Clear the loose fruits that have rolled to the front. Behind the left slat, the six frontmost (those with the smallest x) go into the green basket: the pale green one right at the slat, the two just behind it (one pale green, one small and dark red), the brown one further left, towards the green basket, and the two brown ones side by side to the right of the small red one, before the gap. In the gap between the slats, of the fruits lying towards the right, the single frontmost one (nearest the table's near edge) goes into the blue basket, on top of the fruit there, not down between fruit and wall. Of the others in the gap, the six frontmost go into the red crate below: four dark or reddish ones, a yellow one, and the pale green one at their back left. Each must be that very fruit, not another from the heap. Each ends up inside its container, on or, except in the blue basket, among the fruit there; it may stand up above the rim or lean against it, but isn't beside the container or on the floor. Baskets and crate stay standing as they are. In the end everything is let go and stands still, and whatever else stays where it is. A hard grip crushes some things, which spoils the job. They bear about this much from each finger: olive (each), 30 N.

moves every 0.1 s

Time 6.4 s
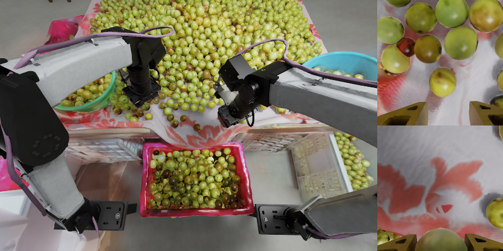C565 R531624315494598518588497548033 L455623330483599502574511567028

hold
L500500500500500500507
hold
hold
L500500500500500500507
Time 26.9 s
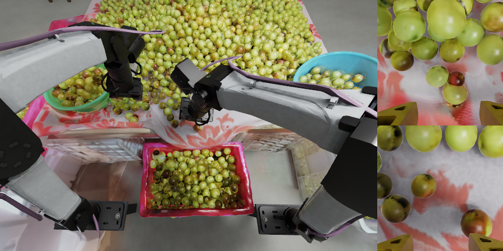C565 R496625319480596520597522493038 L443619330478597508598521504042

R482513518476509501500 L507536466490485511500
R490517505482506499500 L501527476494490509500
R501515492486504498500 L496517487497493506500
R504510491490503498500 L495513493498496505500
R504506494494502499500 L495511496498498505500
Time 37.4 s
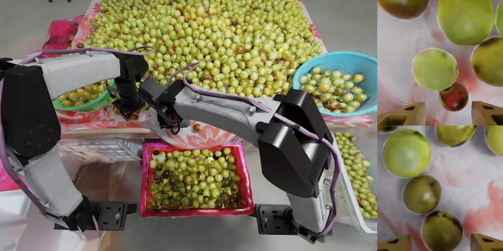C565 R481636317492596527599505511041 L440638325482598491562518576031

R499523503 L498517505
R499514501 L498510502
R500510500 L499505501
R502510500 L499504500
R502510499499500499495 L499503500498501500495
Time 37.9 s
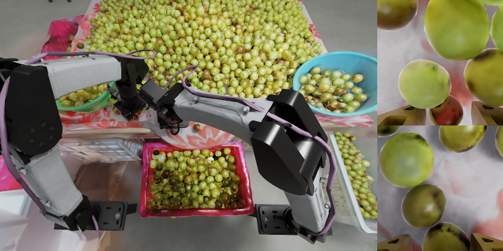C565 R480638318490595528599506512040 L440640326483598493562517576030

R503510499499500499495 L499503500498501500495
R503509498499500499494 L499502500499501500494
R502507498499500499494 L500499500499501500494
R501503499499500500494 L500498500500500500494
R500500500500500500494 L500498500500500500494
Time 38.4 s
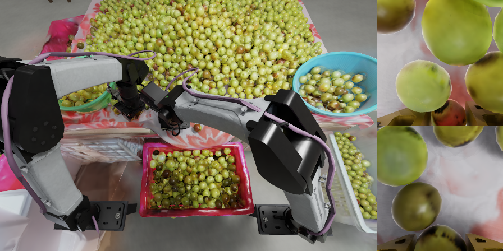C565 R481640318491596527599506512033 L440641326482598492563518575023

R500495499500500500495 L501490501500500500495
R501490498500500500495 L503482501500500500495
R502479495500500500507 L505465502500500500507
R503467492 L506452503
R503463491 L505452500
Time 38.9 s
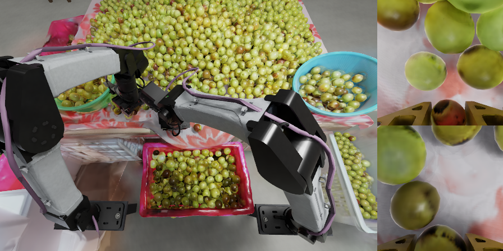C565 R482640317493596526599504512032 L441634329482598492563518575022

R502459492 L503457496
R497460496502500503500 L501470492
R495463499503501504500 L501478493
R495468499503501504500 L502482496
R495471499503501504500 L503483499503499498500
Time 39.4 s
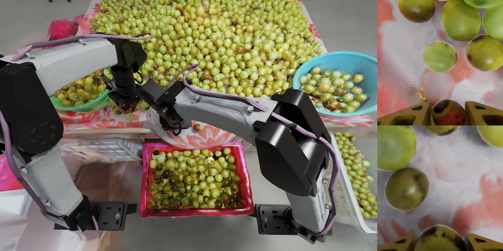C565 R483637316495597525599502511032 L440629327481597488563522575022

R495471499503500504500 L503484500504499498500
R495471500503500504500 L504484501504500498500
R495474501503501504500 L504486501504500498500
R495482500502501503500 L503491501503499499500
R498494499 L503497500
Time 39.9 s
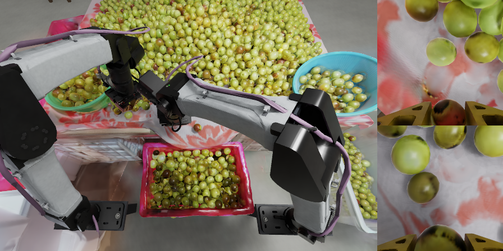C565 R482628317491596528599507511032 L440624327482598491563518576022

R500504497 L503501500
R501506497 L502502500
R500506499
R500505499
R501505500
R501505500
R500505500
R500505500
R500505500
R501505500
R501503492 L495495503
R501501483 L491489505501501500500
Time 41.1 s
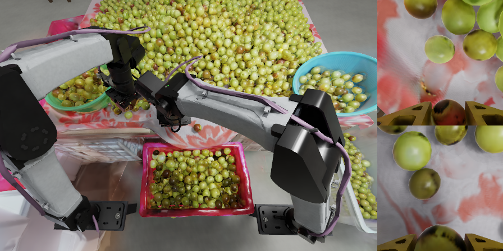C565 R482629315491596527599506511032 L441623328483598492563517576022

R503507461501499498500 L474475514503503501500
R504509443503499499500 L457465519505505502500
R503514433506499500500 L436461528508508503500
R498517435508499503500 L424462532510510504500
R495528444510501504500 L420472535512513505500
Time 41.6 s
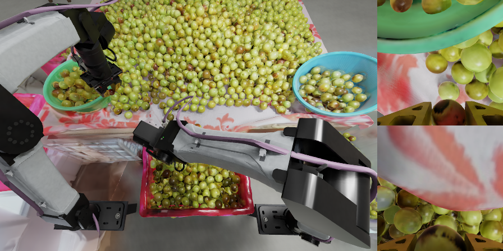C565 R485641287498597524598497518032 L423613338483599502564510576022

R496539449510502504500 L419481538513516506500
R496541460509504505500 L421494542514517506500
R495542467508504505500 L422502548516517506500
R495535483507505505500 L431514547514515506500
R498528492505505504500 L441526545511514505500
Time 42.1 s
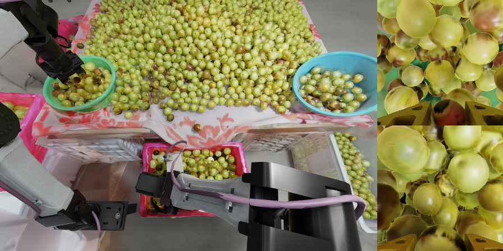C565 R485657268497596529598497519032 L392612350480596518571502570022

R498514501505504503514 L462531535507512503500
R498504505504503503509 L477528528506509502500
R500496505504502501500 L489515520505507502517
R503490503503502500500 L494509514504505502517
R504477505503501500500 L497501507502504501511
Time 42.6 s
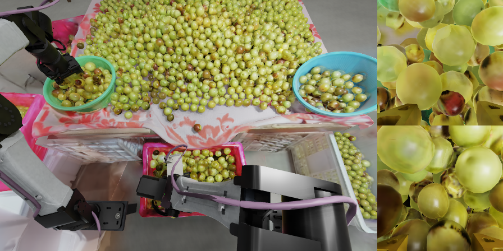C565 R484659268495595531599500517042 L384617357479595524576500565038

R503463509503500500500 L499494504501503500500
R500448526503496501500 L510482493500505500500
R496439543503494503500 L521471483500508500500
R496442559502490503500 L542469468499514500500
R499448565501487502500 L559468456499521500500
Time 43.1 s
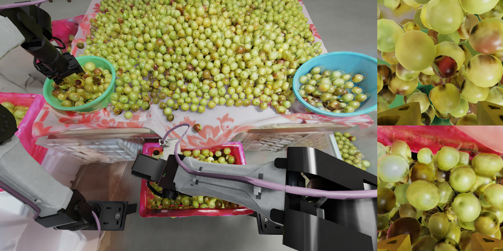C565 R482643281491594533598503520042 L392611350482596523580501559038

R500456563500484500500 L569484452497526500500
R499460560499481500500 L571502453496529500500
R495463561499480501500 L567524459495529500500
R495469562498480501500 L565537464495529499500
R497484556498483499500 L558543475498525499500
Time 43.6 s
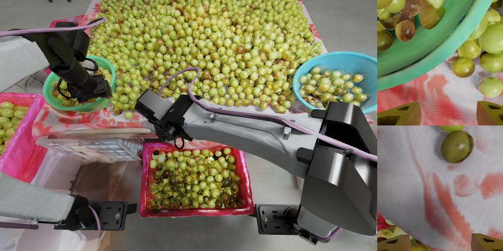C565 R479627309481593532594507534042 L421616329490598517596505527038

R499495548497485497500 L553544483501522498500
R500504531496488496500 L538533493504514498500
R500506519497490497500 L526522501506509498500
R501505508497493498500 L513509508507504498500
R502502502498495499500 L506504509506502499500
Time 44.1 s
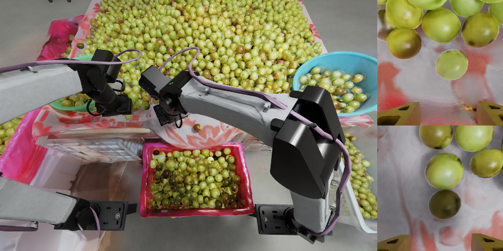C565 R478628320481594528590506543042 L434627324494598517599504511038

R501500503 L502502507504501499500
R502499504 L501502504503501499500
R502499504 L501502502
R502499505 L501502502
R502499504 L501501501
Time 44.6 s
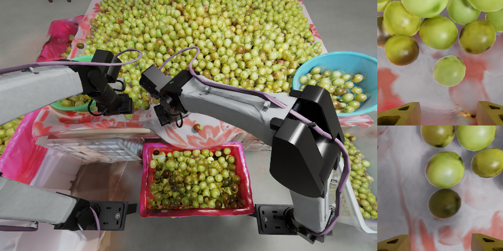C565 R479628320481594526589506545042 L434628325495598519599503511038

R501498503
R499499501
hold
hold
hold
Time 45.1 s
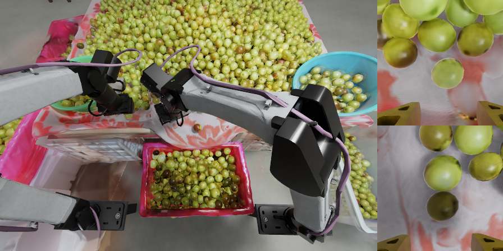C565 R479628321480594526589506545042 L434628325495598520599503511038

hold
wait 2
R499507503 L500508502
R497514505 L500514505
R495524509 L499527508
R492531513 L499538511
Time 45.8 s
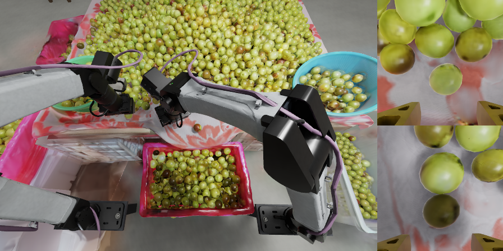C565 R478634321482595525589505545042 L435631326496597522599502510038

R492527513 L498540509
R492520513502501503500 L498535508
R493507510503501503500 L499520507
R494499509503500504500 L499512507
R495496507503500503495 L498509504500499500495
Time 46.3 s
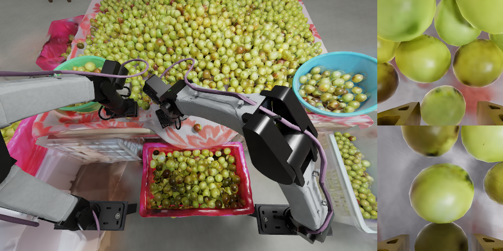C565 R477641323482595525589505545041 L435638328496597522600502509038

R497497506502500502495 L497509501498499501495
R498497505502501502494 L497509500498499501494
R498497505502501502494 L497509499497499501494
R499497504502501502494 L497508500498499501494
R500498503501501501494 L497504500499499501494
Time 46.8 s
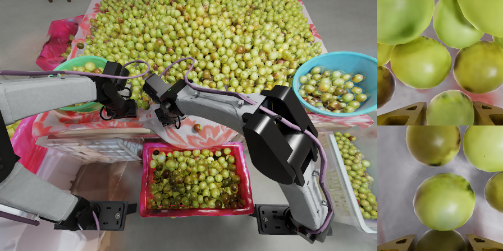C565 R476640324480594526589506545031 L435640328496598521600503509029

R501493500501500500494 L498493499500499500494
R503489497500500500494 L498486498500499500495
R505478494500500500495 L499468496500499500495
R507467491500500500495 L500451495500499500507
R507463491500500500507 L501445498
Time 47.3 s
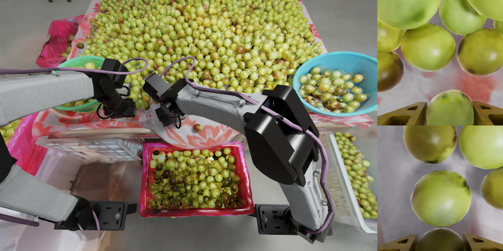C565 R477639324481595525589506545030 L435635327495598518600503509028

R505460492 L501449500503500500500
R503467495 L500467496
R502475496 L500482493
R502480496 L500488494
R501481496 L501487498
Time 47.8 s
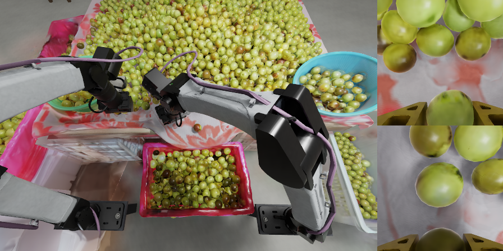C565 R478634323481595525589506545030 L435628326495598518600503509028

R500481497 L501486501
R500482498 L501486502503500500500
R498486499 L501487503504499500500
R499493499 L501489503504499500500
L500494502
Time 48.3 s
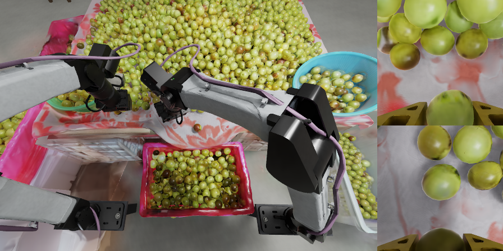C565 R478629323480594527589507545030 L434624327495598521599503510028

R501504499
R501504499
R500504499
R500504499
R501504500
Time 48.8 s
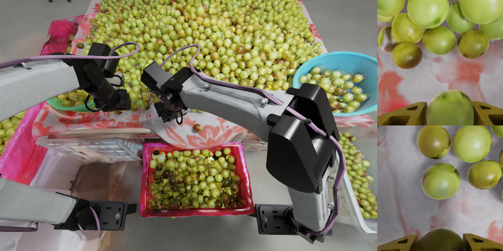C565 R478629323480594527589506545030 L434624327494598521599503511028

R501504500
R501504500
R500504499
R501504500
R503502495 L497495504
R506500490 L494488508
R514499475502501500500 L482474521503500500500
R517491464504502501500 L471466530504500500500
R520490452507503503500 L456467542506499500500
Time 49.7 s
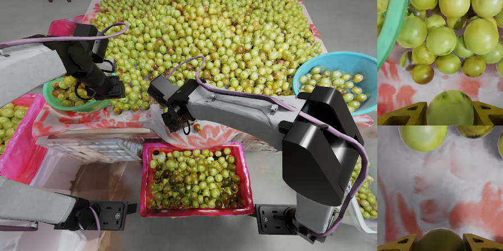C565 R486632313484596524590503544030 L429613335494596529599502513028

R519493450510504505500 L449473549506500500500
R521507449512506505500 L447488553506502500500
R522517452512507504500 L447497556507503500500
R519526457513508505500 L448512558508503500500
R517530461513509506500 L449520563510503500500
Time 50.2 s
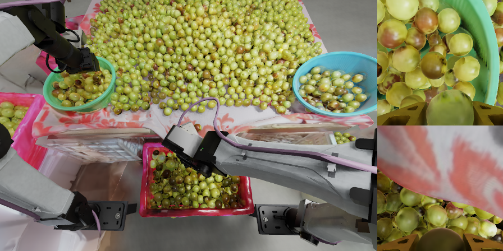C565 R499640287487594533591499542030 L406606357491591539598501519028

R514535467513509507500 L457531558509504500500
R511538471513509507500 L464537551509504500500
R505535482512508508500 L478533536507505500500
R501534489510508507500 L488526526506505499500
R499527497507507506500 L494513518505504499514
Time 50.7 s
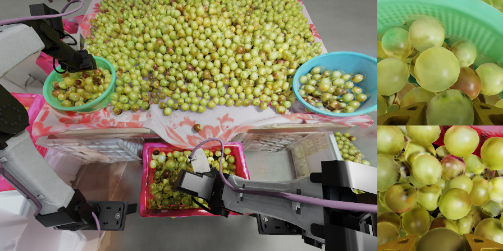C565 R505656274486590542593497536030 L395618371491589544598501519030

R498520500506505505500 L496507513505504499509
R497510503505503504514 L497497507503503499505
R498505503504502502512 L497490503502502499500
R501496501503501501507 L505481485
R504490498 L513474468501500498500
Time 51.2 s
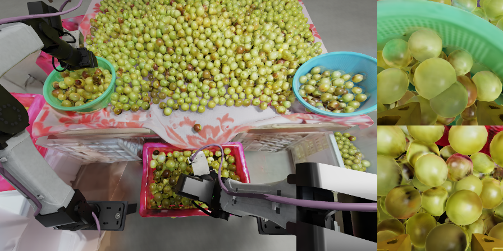C565 R504658274483588545594501533042 L396616370492588546598500518038

R506475505501501498500 L526473442500498496500
R507461513500501497500 L535471429500495495500
R506448532495500495500 L544481424500493494500
R505443546490499493500 L546493425499491493500
R508446555486497490500 L544514428498489493500
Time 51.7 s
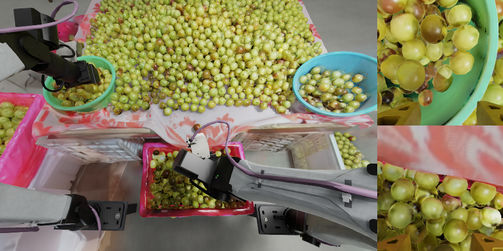C565 R502639287483588544596505528042 L412607341495589545597495522038

R511453552482494488500 L541529432497488493500
R513468547481492487500 L531547455498489494500
R512483544480491487500 L521557480500489495500
R513505527482491488500 L508550503502490496500
R511516513485491490500 L502540515503493497500
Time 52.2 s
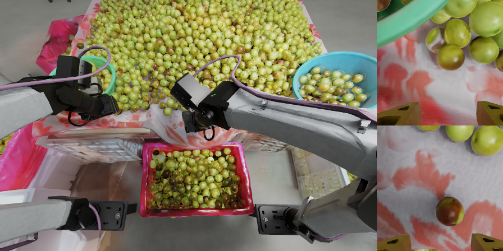C565 R502624312489594531596503527042 L423624324495592538594491532038

R509517497489492492500 L500522517504496498500
R504512494493494495500 L499512512504498499500
R501506495496496497500 L499507505503498499500
R500504498497497498500 L498508500
R500504498497497499500 L498509498
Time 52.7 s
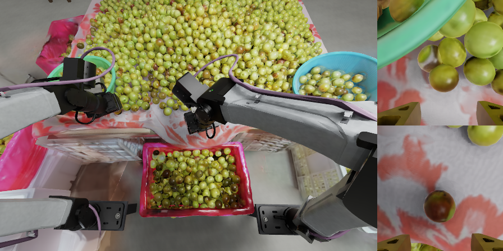C565 R504627311492596525595500531042 L423626329496590543593488534038

R499504499498497499500 L498509497
R499504499 L498507498
R500504500 L499505499
R500502500 L500504499
L500503499
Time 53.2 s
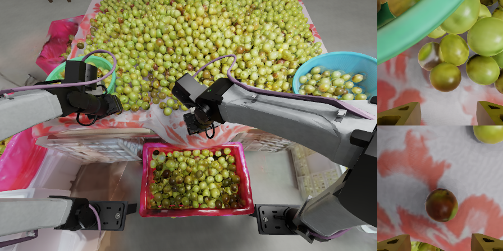C565 R504628310492597523594500534042 L423628328496590542593488535038

L500502499
hold
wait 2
R500507503 L498509503
R500514505 L497519507
R499526509 L497526510
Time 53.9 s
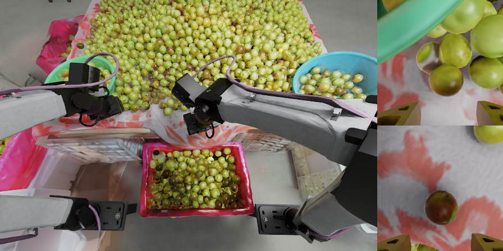C565 R504630311492597523594499533042 L423632329496591541593489535038

R497535511 L497526512
R498535508 L497519514
R498530505 L498517510
R499518503 L498512505
R498509503 L499506502
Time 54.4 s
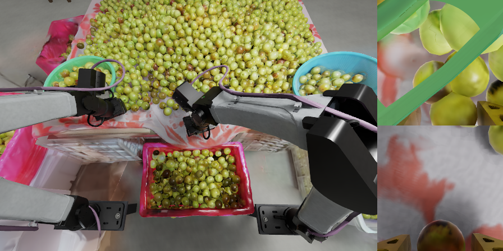C565 R503639314493597523594499533042 L422639332494591542593489536038

R500505501 L501503501
R502505499 L503502501
R503506498499500500495 L503502501500502499495
R503505498499500500495 L503502501500502499495
R502504498499500500494 L502501501500502499494
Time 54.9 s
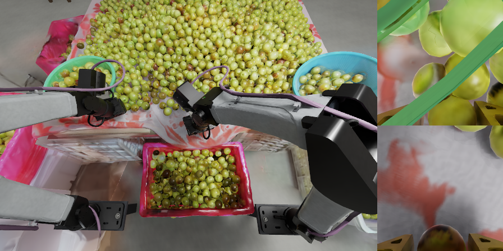C565 R503640314492597523594500533037 L422639333494591542593489536033

R501503499500500500494 L502500500500502500494
R500501499500500500494 L501500500500502500494
R500500500500500500494 L502499501500502499494
R500494499500500500494 L502493498500501499494
R501489498500500500495 L503487495500501499495
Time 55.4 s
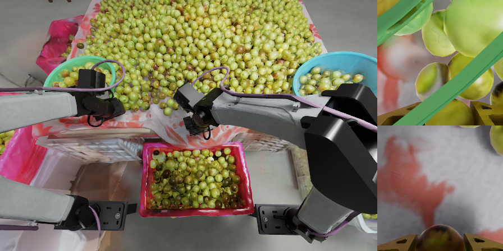C565 R503640314492597523594500533031 L421640332494591542593490536029

R502478495500500500495 L504470491500501499495
R503466492500500500507 L503453487500501499507
R502462493 L501449488
R498459496 L500454492
R496466500503500502500 L499471495
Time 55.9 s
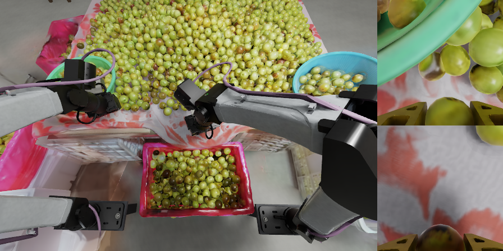C565 R505635312493597521594499533031 L422628330496590543593487534029

R497475499 L499484495
R498481499 L499488496
R497482500 L499486499
R496481501503501502500 L500485501
R496481502503501502500 L500485502
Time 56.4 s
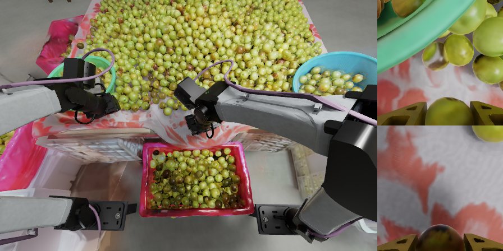C565 R505634311494598521594499533031 L422627328496592539593489535029

R496482502503501502500 L499486503503499501500
R496487502502501502500 L499489503503499501500
R498494500 L499494501
hold
R501502499
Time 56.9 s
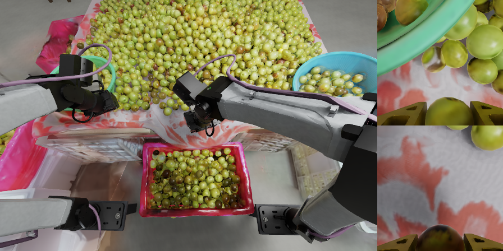C565 R504629312492597523595500533031 L422624329496591542593489534029

R501502500
R501502501
R501502501
R500502501
R500502500
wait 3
R503502493 L500495501
R505501485 L500490501
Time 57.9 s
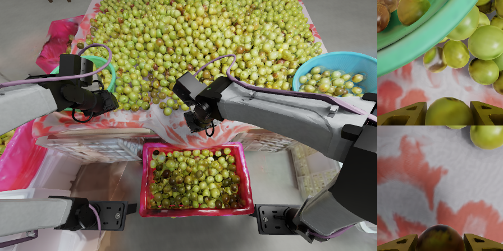C565 R504629311493597523595500532031 L422624329495591542593489535029

R513509464502500500500 L498476502501500501500
R518513448503500501500 L497465502
R521523437505500503500 L489454507501501503500
R519529438506501504500 L482450510500501504500
R517539442508502505500 L469458516499501505500
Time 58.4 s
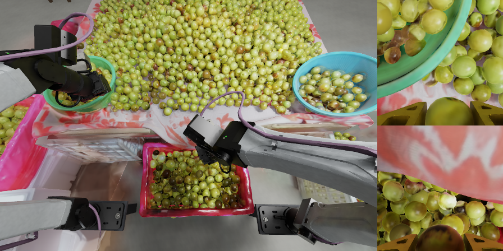C565 R515639286495597523593497536031 L420605335494587549593487534029

R515545446508503506500 L457470521497501506500
R509546459508504507500 L450493527495502506500
R504545470508506508500 L450511531494503506500
R496533487507506509500 L453524534495505506500
R496528494505506507500 L454526537497506505500
